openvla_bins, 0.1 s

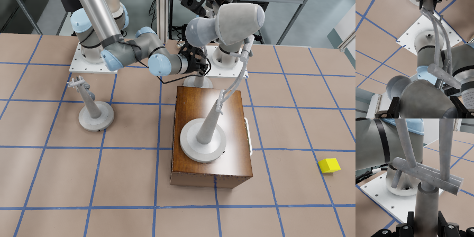R 120 -255 910, 62 -22 75, 65 68 -34, 30. L 156 -383 681, 45 2 89, -68 -64 36, 67. Camera 825, 7 -50 -87

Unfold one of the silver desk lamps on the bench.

127 129 130 128 128 128 150 128 128 128 128 128 128 255
